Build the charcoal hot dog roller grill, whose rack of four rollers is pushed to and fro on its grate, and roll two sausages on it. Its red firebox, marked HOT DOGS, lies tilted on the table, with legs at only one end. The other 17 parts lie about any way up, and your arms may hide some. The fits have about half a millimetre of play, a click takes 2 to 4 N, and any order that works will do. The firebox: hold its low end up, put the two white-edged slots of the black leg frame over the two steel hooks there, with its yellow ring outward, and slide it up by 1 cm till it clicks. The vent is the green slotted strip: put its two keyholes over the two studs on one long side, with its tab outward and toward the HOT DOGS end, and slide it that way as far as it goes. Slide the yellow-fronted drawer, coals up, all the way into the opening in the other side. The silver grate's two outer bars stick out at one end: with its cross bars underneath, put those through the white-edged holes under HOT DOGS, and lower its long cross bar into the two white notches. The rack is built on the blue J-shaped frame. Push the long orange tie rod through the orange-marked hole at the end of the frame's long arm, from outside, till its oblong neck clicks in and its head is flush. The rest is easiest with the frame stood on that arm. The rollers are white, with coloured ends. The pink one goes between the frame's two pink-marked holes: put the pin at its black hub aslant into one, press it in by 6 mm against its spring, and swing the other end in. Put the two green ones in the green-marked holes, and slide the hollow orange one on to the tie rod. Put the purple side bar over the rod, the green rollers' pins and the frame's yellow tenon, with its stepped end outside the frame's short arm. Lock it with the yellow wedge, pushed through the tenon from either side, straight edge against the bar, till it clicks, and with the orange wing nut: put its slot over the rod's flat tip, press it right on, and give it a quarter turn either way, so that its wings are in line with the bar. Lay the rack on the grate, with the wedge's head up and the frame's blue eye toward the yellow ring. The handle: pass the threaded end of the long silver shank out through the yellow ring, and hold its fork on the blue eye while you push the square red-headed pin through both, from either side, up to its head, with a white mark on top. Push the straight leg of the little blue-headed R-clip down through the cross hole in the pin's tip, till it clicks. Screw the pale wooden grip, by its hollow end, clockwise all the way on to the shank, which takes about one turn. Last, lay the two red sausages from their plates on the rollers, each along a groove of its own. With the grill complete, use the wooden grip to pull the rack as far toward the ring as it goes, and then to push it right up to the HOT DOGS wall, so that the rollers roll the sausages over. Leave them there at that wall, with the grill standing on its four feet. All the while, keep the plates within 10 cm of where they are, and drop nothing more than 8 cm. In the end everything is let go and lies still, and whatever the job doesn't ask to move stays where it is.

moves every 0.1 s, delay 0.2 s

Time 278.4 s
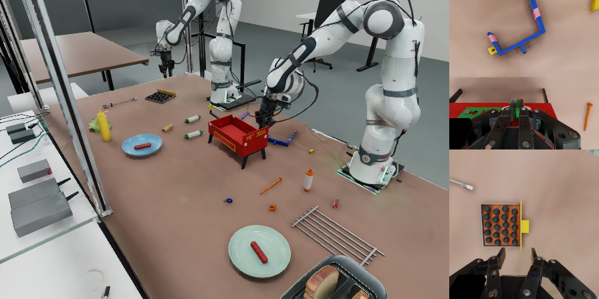C534 R403668733500600500549500587050e499533717 L545677554478597489558504419013e632538509

hold
hold
hold
hold
hold
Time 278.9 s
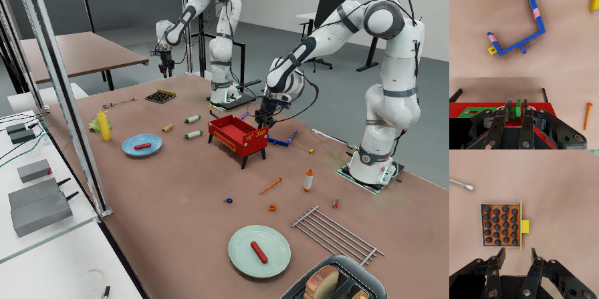C534 R403668733500600500549500587050e499533717 L545677554478597488558504419023e633538509

hold
hold
hold
hold
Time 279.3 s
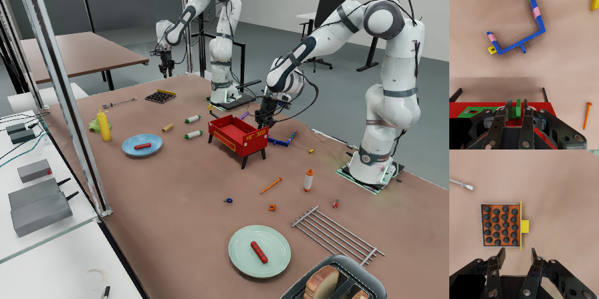C534 R403668733500600500549500587050e499533717 L545677554477597488558503419023e633538509

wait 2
R499504501 L501489501
R498508502501500501500 L504478503
R498514502501500501473 L506465503
R499520502501499500473 L508455503
R500523503501499499474 L507448500
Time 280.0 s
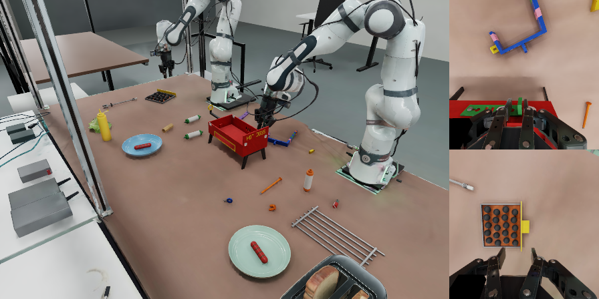C534 R403668733499600500549501587050e499533717 L545674554477596488559504419023e635537510

R499524503501499498489 L505446498499501501500
R498522503 L504453498
R497520502 L504455498500500500538
R497518501 L504456499501500498538
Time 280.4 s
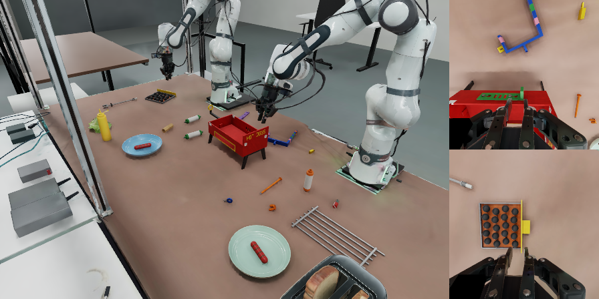C534 R403672733498600500549501587023e497533717 L545660555476596486559503419023e646535511

R497516501 L504456498501501498536
R497513501 L501457489502499497524
R497510501 L499460481503496497513
R497508501 L499473483504497497500
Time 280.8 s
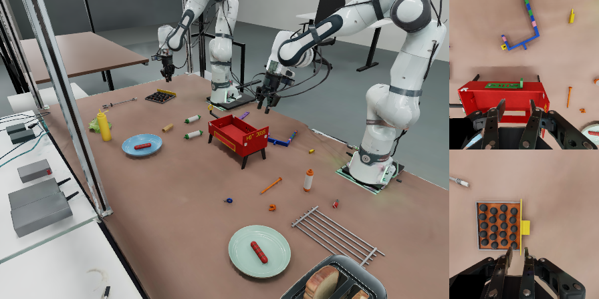C534 R403675733499600500548500588023e493532716 L545647554475596485561503420053e656534511

R497507501 L496484475504495497500
R497507501 L494494468504493497500
R497507501 L492499463504491496500
R497507501 L490501458505489496500
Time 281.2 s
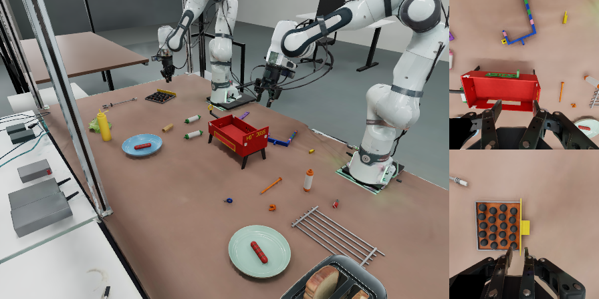C534 R403676733499600500548500588023e492532716 L544637547477596484565503424060e661534510

R497505502 L490501455505488497500
R497503502 L491501454505488497500
R497500503 L494501468504492497500
R496498503 L496502468504491497500
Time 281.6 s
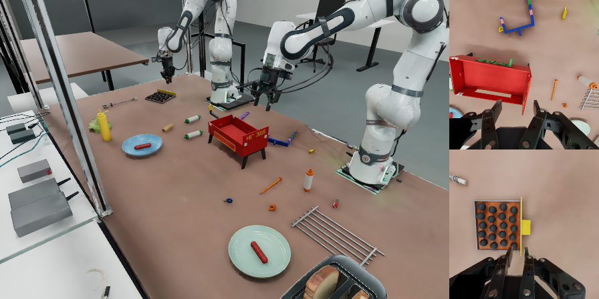C534 R404678733500600500548500588023e490532716 L541637534480597483574503433060e661533509

R496498502 L497502467504491498500
R496498502 L496502460505489498500
R496498502 L497502468505491498500
R496498502 L499502466505490498500
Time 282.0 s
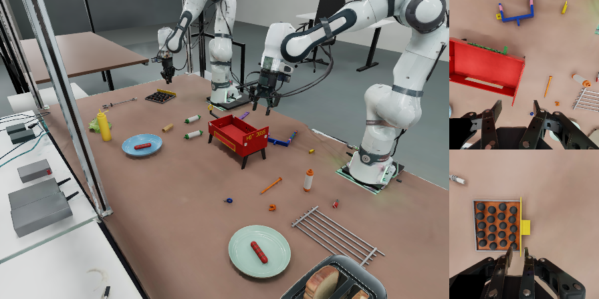C534 R404678733500600500548500588023e489532715 L539637523483597482580503441060e660533508

R496498502 L501502465505489498500
R497498502 L501502460505487498500
R499499502 L501502469504490498500
L503502467505489499500
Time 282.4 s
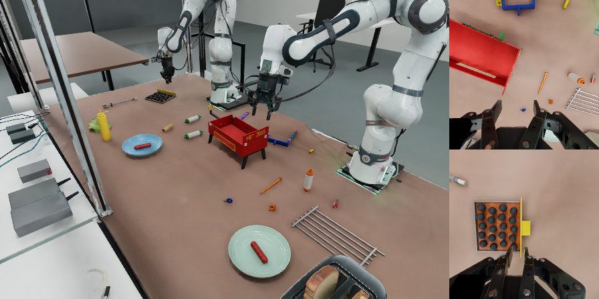C534 R403678733499600500548500588023e489532715 L538636511486597482586503450060e660533507

L504502466505489499500
L505502460505487499500
L504502469505490499500
L506502467505489499500
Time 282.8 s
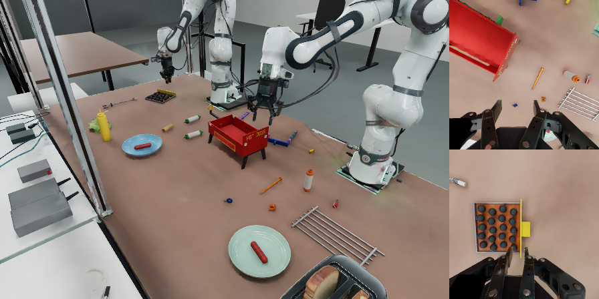C534 R402678733499600500548500588023e489532715 L538636500489598482591503460060e659533506

L508502466505488499500
L509502461505487499500
L507502470505490499500
L509502469505489500500
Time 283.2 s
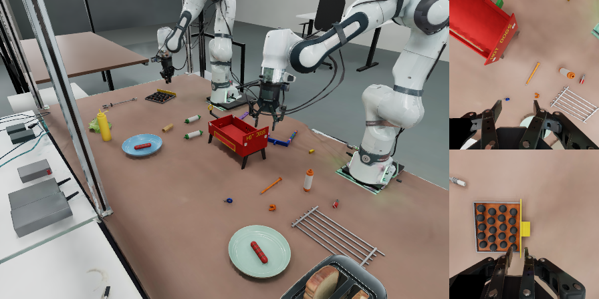C534 R403678733500600500548500588023e489532715 L540637488492598482596503470060e659533505

L511502467505488500500
L513501462505487500500
L511501471505490500500
L513501470505489500500
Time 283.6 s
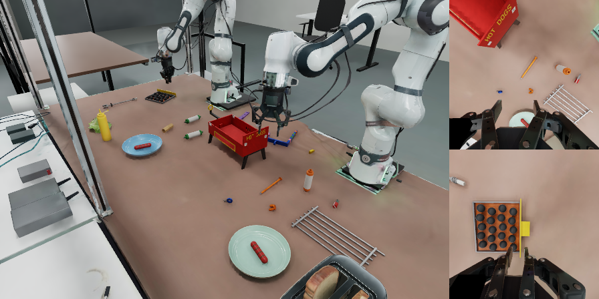C534 R403678733500600500548500588023e489532715 L542637477494598483598503482060e659533504

L515501469505488500500
L517501464506487500500
L513501472505490500500
L515501471505489501500
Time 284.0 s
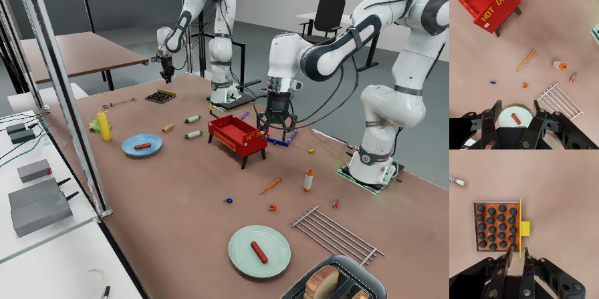C534 R403678733500600500548500588023e489532715 L546637466497599484600502493060e659533503

L517501471505489501500
L520501466506487501500
L516501474505489501500
L518501473505489501500
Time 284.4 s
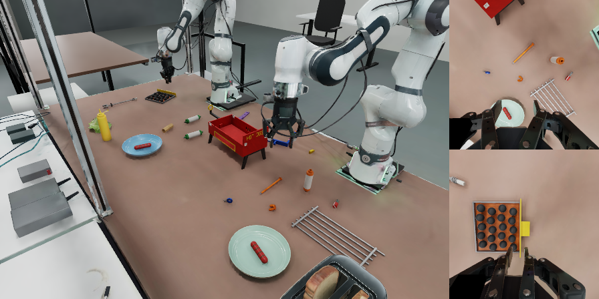C534 R403678733500600500548500588023e489532715 L551637455499599486600502505060e659533502

L520501473505488501500
L524501469506486501500
L519501476505489502500
L520501475505489502500
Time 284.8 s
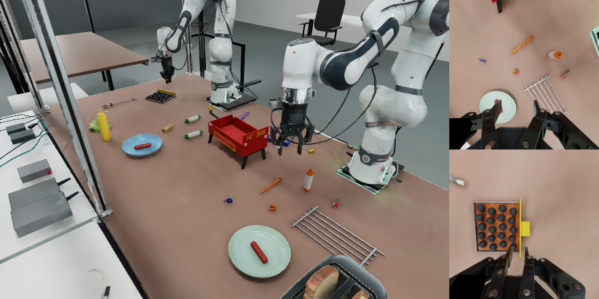C534 R403678733500600500548500588023e489532715 L556637445501599488599501516060e660533501

L522501475505488502500
L526501472506486502500
L521501479505489502500
L523501478505489502500
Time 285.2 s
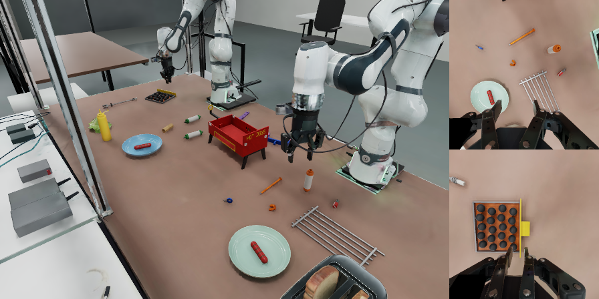C534 R403678733500600500548500588023e489532715 L563637435502599490596501528060e661533500

L525501478505488503500
L529501474505486503500
L523501481505489503500
L525501481505489503500
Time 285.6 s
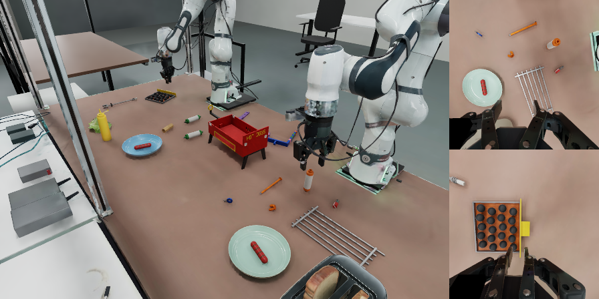C534 R403678733500600500548500588023e489532715 L571637427503600492592501539060e662533499

L527501481505488503500
L529501480505487503500
L532505477505486503500
L532509477505486504500
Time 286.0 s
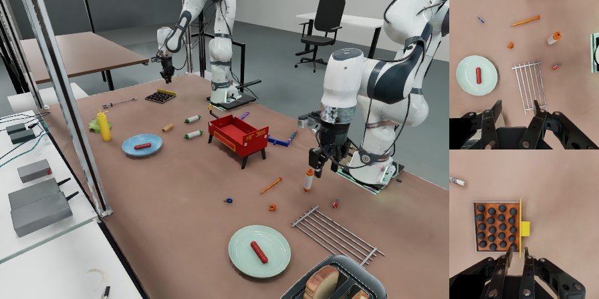C534 R403678733500600500548500588023e489532715 L579637419503600495587500550060e663533498

L525523481504488504500
L517536486504491503500
L507536493503494503500
L499545496503497503500
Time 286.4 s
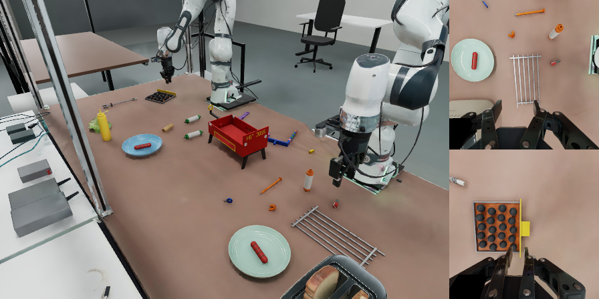C534 R403678733500600500548500588023e489532715 L590639411502600497579500561060e663533498

L494550497502498503500
L494555497502499502500
L496559499
L498556500
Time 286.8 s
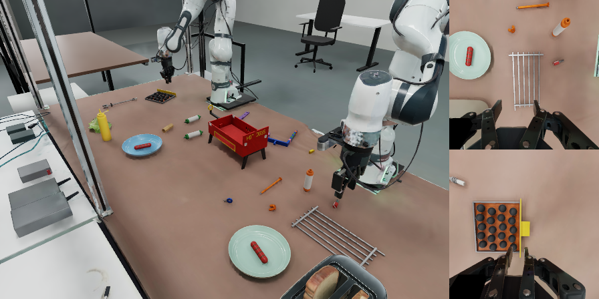C534 R403678733500600500548500588023e489532715 L591649410502600499577499563060e660533494

L499550500501499503500
L499536500501499503500
L500530501501500503500
L501525501501500503500
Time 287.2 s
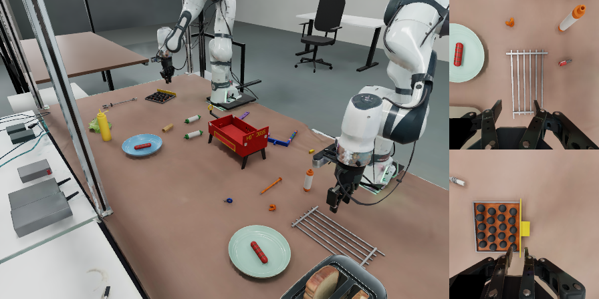C534 R403678733500600500548500588023e489532715 L591663410503600499577499564060e654534489

L501524502501500503500
L502523502501500503500
L502522502501500503500
L501518501501501503500
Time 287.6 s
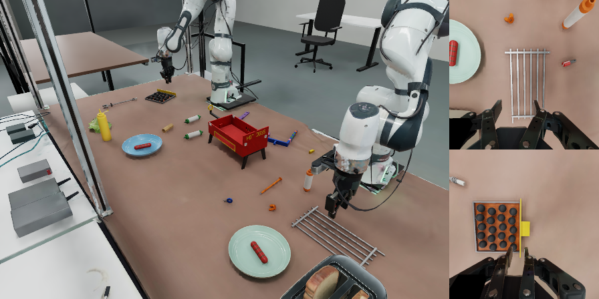C534 R403678733500600500548500588023e489532715 L591668410503600499577499564060e651534487

L501517501501501503500
L502516501501501503500
L502517501
L502518502
